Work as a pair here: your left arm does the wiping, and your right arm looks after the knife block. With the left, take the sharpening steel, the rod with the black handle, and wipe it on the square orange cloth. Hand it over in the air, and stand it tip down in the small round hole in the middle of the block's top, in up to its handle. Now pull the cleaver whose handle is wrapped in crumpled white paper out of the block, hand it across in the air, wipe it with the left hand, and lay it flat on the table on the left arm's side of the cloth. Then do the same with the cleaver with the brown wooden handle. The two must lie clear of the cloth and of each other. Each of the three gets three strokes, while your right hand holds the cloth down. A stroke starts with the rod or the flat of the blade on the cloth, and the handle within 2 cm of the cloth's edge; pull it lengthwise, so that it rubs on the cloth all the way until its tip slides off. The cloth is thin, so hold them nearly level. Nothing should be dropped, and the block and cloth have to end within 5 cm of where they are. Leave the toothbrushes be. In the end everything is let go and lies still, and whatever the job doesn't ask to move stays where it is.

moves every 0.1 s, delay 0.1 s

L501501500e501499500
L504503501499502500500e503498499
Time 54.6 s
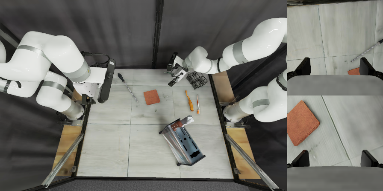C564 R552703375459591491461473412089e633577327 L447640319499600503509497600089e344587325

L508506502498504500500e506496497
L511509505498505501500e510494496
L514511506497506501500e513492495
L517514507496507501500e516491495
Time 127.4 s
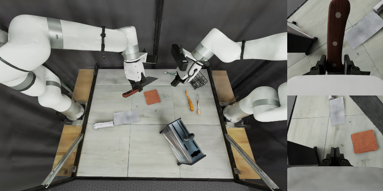C564 R543657341448578465516468406000e665574317 L493663336511588453423537552034e392575325

R502541514498495507500 L479537507517519497490
R502539510501497507500 L478537505516519497490
R501538509503500506500 L478537506516519497490
R502538502505500504500 L478538506516519498490
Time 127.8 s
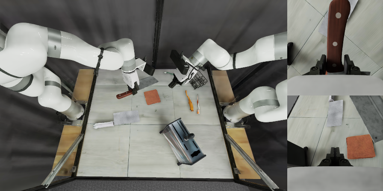C564 R543672346440571464525473407000e657573321 L485679341506597476445523580034e389575323

R501537501507502504500 L478538506516519498490
R500535498506502504500 L479540505513516498490
R500536498506501504500 L481542504511514498490
R500536500507502504500 L484541503509510500490
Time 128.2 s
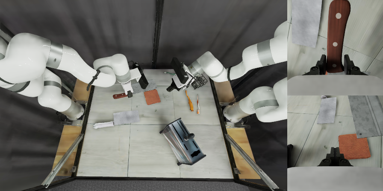C564 R542686347433569473524486404000e648574322 L479694345509600496469506595034e388575322

R501536500507502504500 L486540500506506501490
R500531499506501504500 L491532501503504501490
R501527500505502503500 L492526500501502501490
R500519500504501502500 L496516501
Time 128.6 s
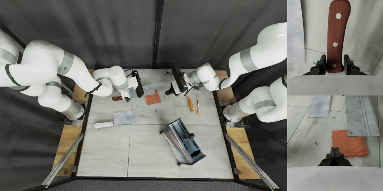C564 R541699347427566483521498402000e638575322 L476707346509600502475500597034e393575324

R501513499502500500500 L496511499
R500506500 L499505500
R500502500 L499502500
hold
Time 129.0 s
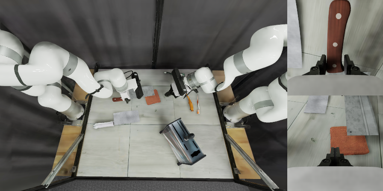C564 R541702347427566484521500402000e634577323 L475710345508600502475500597034e397575325

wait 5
R497503500 L505502501
R493506499 L511503503
R487512498 L524506505500500501490
R481517497500500501500 L534509507500499501490
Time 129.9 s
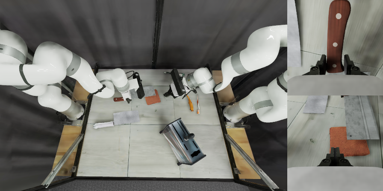C564 R538704347426566484521499402000e629578323 L480712346508600502475500597034e402577326

R479520497 L539510508
R479521497 L539510508500499501490
R482518498501500501500 L532510507
R487517498 L526510506499500501490
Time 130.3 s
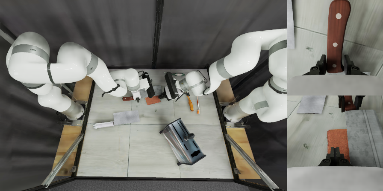C564 R529712346425564484521500402000e618583322 L495716350506600502474500596034e415581330

R494515499 L515510503
R498512499 L508508502500499501490
R500508500 L503506500
R500505500 L502504500
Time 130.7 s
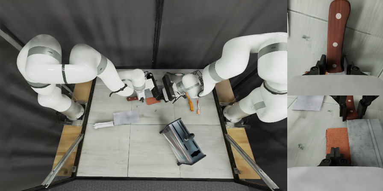C564 R527716345425564484521501402000e613586322 L499719351505600501473500596034e421584331

R502504500 L500503500
R503504500
R503503500
R503503500
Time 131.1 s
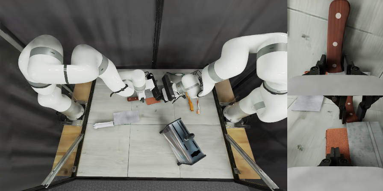C564 R527716345424564484521501402000e613587322 L499720351505600501473500596034e421585331

R503503500
R503503500
R503503500
R503503500
R503503500
R503503500
R503503500
R503503500
R503503500 L495500499
R503503500 L490500498
R503503500 L481500495
R503503500 L474499494
R503503500 L469499493
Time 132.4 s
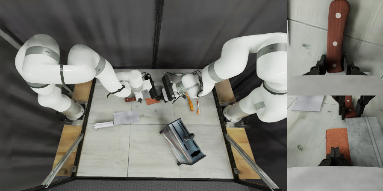C564 R527716345424564484521501402000e613587322 L492720349504600501473500596034e417583330

R503503500 L468499493
R503503500 L467500493500500501490
R503503500 L467500493
R503503500 L467499493500500501490
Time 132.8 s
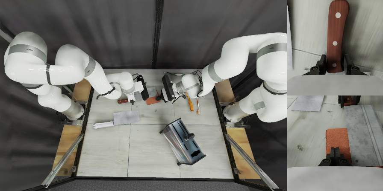C564 R527716345424564484521501402000e613587322 L478720346504600501473500596034e409579328

R503503500 L467499493499500501490
R503503500 L468499493499500501490
R503503500 L468500493
R503503500 L468500493500500501490
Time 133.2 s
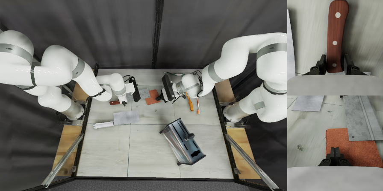C564 R527716345424564484521501402000e613587322 L465720343502600500473500596034e400576325

R503503500 L468499493
R503503500 L473496494500500501490
R503503500 L477494495
R503503500 L498491499
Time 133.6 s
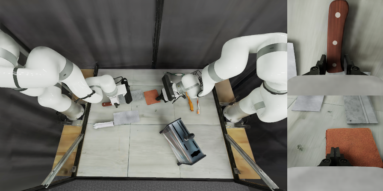C564 R527716345424564484521501402000e613587322 L452719341500600500473500596034e393575324

R503503500 L515490503500500501490
R503503500 L542491510
R503503500 L560494514
R503503500 L570496515500500500490
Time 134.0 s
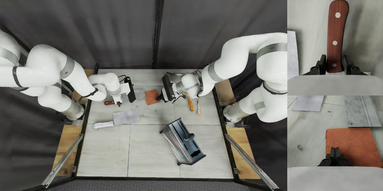C564 R527716345424564484521501402000e613587322 L466716343498600500473499596034e399576325

R503503500 L572498516500500501490
R503503500 L568499515
R503503500 L562499513500500500490
R503503500 L543503509
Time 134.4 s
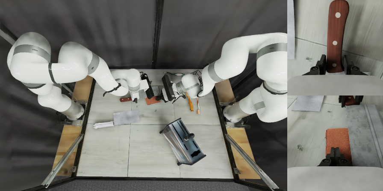C564 R527716345424564484521501402000e613587322 L492717349495600500473499596034e416582330

R503503500 L528506507
R503503500 L511507503
R503503500 L505506501
R503503500 L495503499
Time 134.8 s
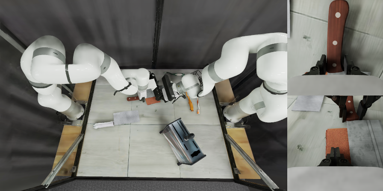C564 R527716345424564484521501402000e613587322 L499719351496600500473499596034e422585332

R503503500 L486501497
R503503500 L476500495
R503503500 L470500493
R503503500 L467500493
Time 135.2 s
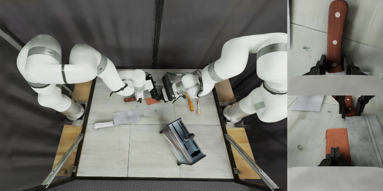C564 R527716345424564484521501402000e613587322 L490720349496600500473499596034e418583330

R503503500 L467499493
R503503500 L467499493
R503503500 L468499493499500501490
R503503500 L468499493
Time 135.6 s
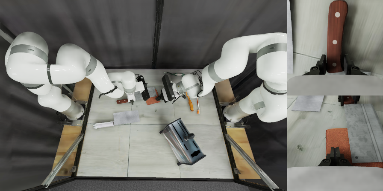C564 R527716345424564484521501402000e613587322 L476720346495600499474500596034e410579328

R503503500 L468499493500500501490
R503503500 L467500493
R503503500 L467500493500500502490
R503503500 L468499493
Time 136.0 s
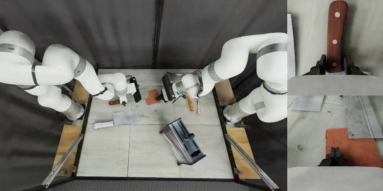C564 R527716345424564484521501402000e613587322 L463720343493600499474499596034e401576326

R503503500 L469499493
R503503500 L476495495
R503503500 L483492497500500501490
R503503500 L508490502
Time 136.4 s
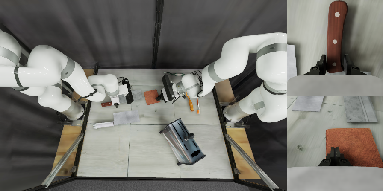C564 R527716345424564484521501402000e613587322 L452718340491600499474499596034e395575324

R503503500 L527490506
R503503500 L551493511500499500490
R503503500 L565496514
R503503500 L573497516500500500490
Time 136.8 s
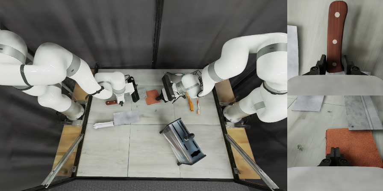C564 R527716345424564484521501402000e613587322 L469716344489599498473499596034e403578326

R503503500 L573498516500500501490
R503503500 L565500514
R503503500 L556501512
R503503500 L534505508
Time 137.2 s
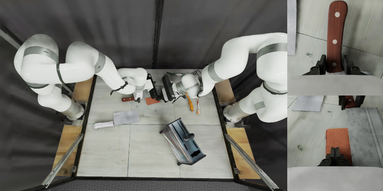C564 R527716345424564484521501402000e613587322 L494716349487599498473498596034e421584331

R503503500 L519507505
R503503500 L506507502
R503503500 L501504500
R503503500 L490502498
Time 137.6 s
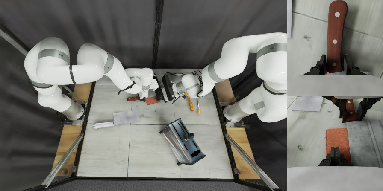C564 R527716345424564484521501402000e613587322 L498719351489599498473498596034e425587332

R503503500 L481501496
R503503500 L473500494
R503503500 L469499493
R503503500 L467499492499500501490
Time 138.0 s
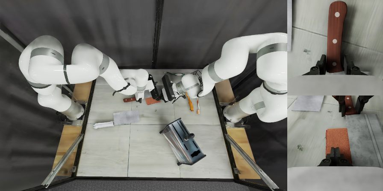C564 R527716345424564484521501402000e613587322 L488719348489599498473498596034e420584330

R503503500 L467500493
R503503500 L467500494
R503503500 L466499493500500501490
R503503500 L467499493
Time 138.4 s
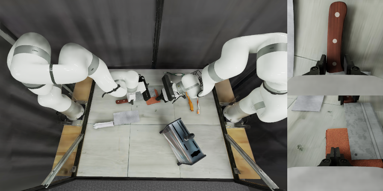C564 R527716345424564484521501402000e613587322 L474719345487599498473499596034e412580328

R503503500 L468499493500500502490
R503503500 L467499493
R503503500 L468500493
R503503500 L469499493499500501490
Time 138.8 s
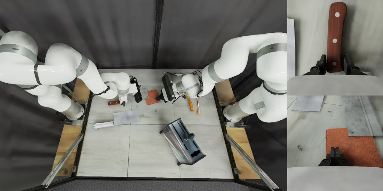C564 R527716345424564484521501402000e613587322 L461719342485599498473498596034e403577326

R503503500 L470498494
R503503500 L478494496
R503503500 L485491497
R503503500 L494491499
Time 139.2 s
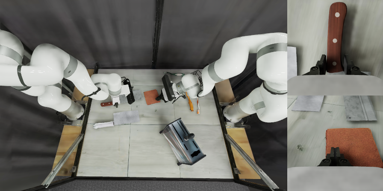C564 R527716345424564484521501402000e613587322 L451717340484599497474499596034e395575324

R503503500 L499492500
R503503500 L501495501
R503503500 L502498501
R503503500
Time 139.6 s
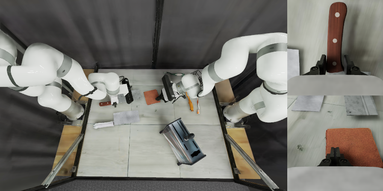C564 R527716345424564484521501402000e613586322 L450716340484599497474499596034e391575323

R503503500
R503503500
R503503500
R503503500
R503503500
R503499500 L498500501
R503495500 L495501500500500501490
R505484500 L493503500
R506475501 L494505500
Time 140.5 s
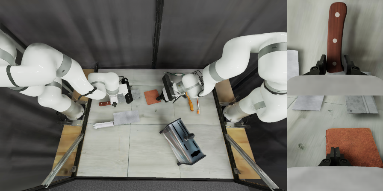C564 R529714345426565484521500402000e617584322 L449716340484599497474499596034e391575323

R511465502 L493507500
R517460502 L493508500
R522457503499500501540 L495507500
R526458504499500501540 L498506499
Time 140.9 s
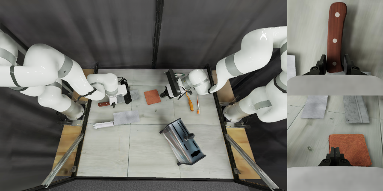C564 R536699346426565483522500402008e633577322 L447719340484599497474499596034e392575324

R525464505500501501540 L499504500
R521469503500501501540 L499503500
R514478501500501501540
R509485501500500501537
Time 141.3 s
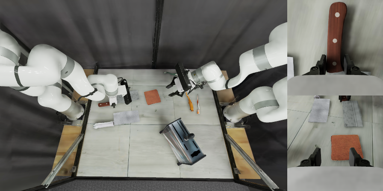C564 R544686347425565484521500402067e650574322 L447720340484599497474499596034e394575324

R505494500500500501522
R501498502500501501509
hold
hold
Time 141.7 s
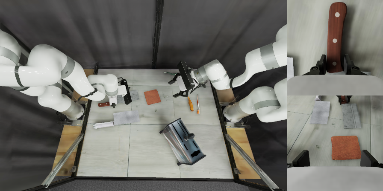C564 R545685347425564484521500402089e654573321 L447720340484599497474499596034e394575324

hold
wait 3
L500500500500500501519
L500500500500500501519
L500501500500500500516
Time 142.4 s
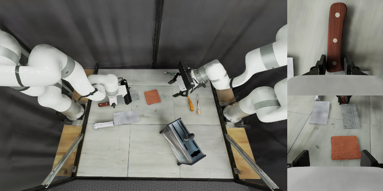C564 R545685348425564484521500402089e654573321 L447720340483599497474499596047e394575324

L499501499500500500505
L498496499
L499491500
L501482500
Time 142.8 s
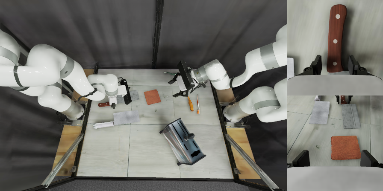C564 R545685348425564484521500402089e654573321 L447718340483598497474499596052e390575323

L502474500
L504465501
L504460502
L505463502
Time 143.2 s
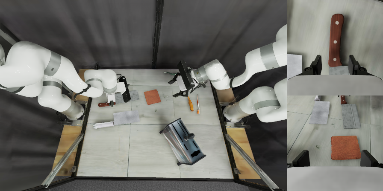C564 R545685348425564484521500402089e654573321 L446705340482598496474499596052e379575320

L505469501
L503479501
L503486501
L501493500
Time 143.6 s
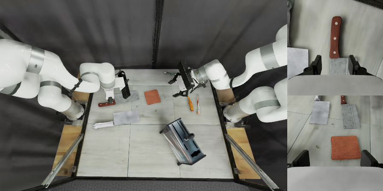C564 R545685348425564484521500402089e654573321 L447696340483598497474499596052e370576318

L501497501
L500500500
hold
hold
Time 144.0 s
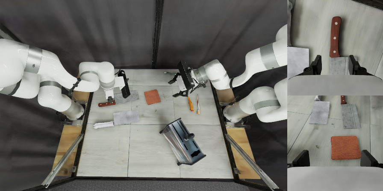C564 R545685348425564484521500402089e654573321 L447695340483599497474499596052e369576318

hold
hold
hold
hold
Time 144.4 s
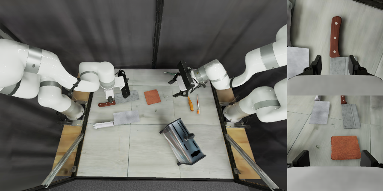C564 R545685348425564484521500402089e654573321 L447695340483599497474499596052e369576318

hold
hold
hold
hold
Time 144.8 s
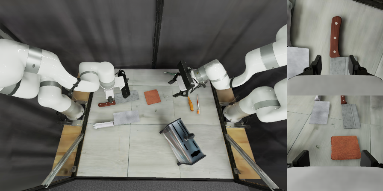C564 R545685348425564484521500402089e654573321 L447695340483599497474499596052e369576318

hold
hold
hold
hold
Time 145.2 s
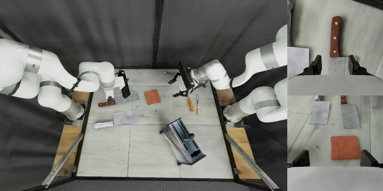C564 R545685348425564484521500402089e654573321 L447695340483599497474499596052e369576318

done
